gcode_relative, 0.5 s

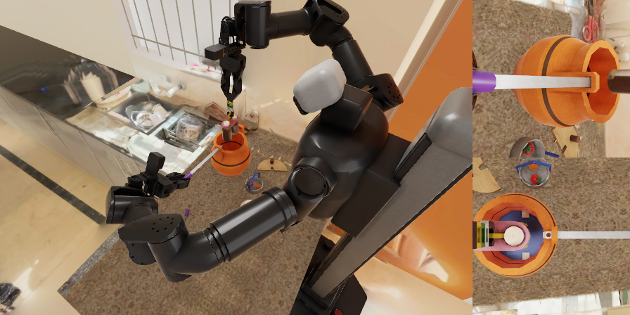R 462 -48 422, -1 13 -99, 100 6 0, 26. L 443 249 203, 5 -82 -57, -100 -6 0, 19. Camera -93 565 987, 43 -50 -75, -76 -65 0

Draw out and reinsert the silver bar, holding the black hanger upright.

T1 G91 G1 X0.3 Y-0.5 Z0.6 A0.0 B0.0 C0.0 S0.0
T2 G91 G1 X0.0 Y0.0 Z0.0 A0.0 B0.0 C0.0 S0.0
